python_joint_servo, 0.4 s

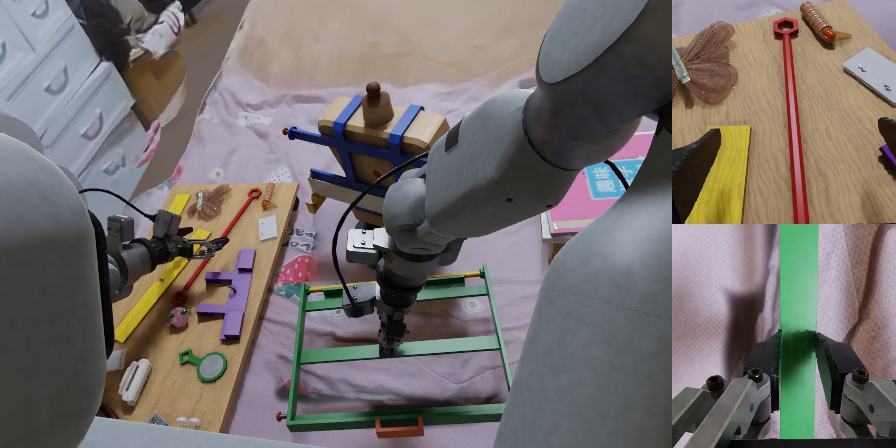R joints -122 -73 60 103 78 -13 -30, 372 -31 106, -12 26 -96, 98 17 -8, 24. L joints 37 -24 15 -87 -67 16 2, 614 381 87, 76 -22 -61, -27 -96 1, 95. Camera 1 -193 860, 61 29 -74, 19 -96 -22
right.servo_j([-2.138, -1.278, 1.042, 1.793, 1.365, -0.229, -0.532])
right.gripper.move(0.024)
left.servo_j([0.645, -0.419, 0.267, -1.513, -1.177, 0.284, 0.041])
left.gripper.move(0.095)

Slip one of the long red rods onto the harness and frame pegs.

right.servo_j([-2.158, -1.299, 1.180, 1.728, 1.560, -0.429, -0.477])
right.gripper.move(0.000)
